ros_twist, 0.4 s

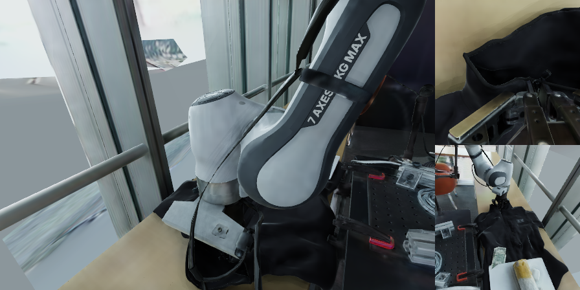R 532 314 -5, 0 -1 -100, 100 6 0, 12. Camera 345 571 404, 54 -73 -42, -82 -56 -8

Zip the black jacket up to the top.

twist: {linear: {x: -0.001, y: 0.000, z: 0.000}, angular: {x: 0.00, y: 0.00, z: 0.00}}
gripper: {position: 0.000}
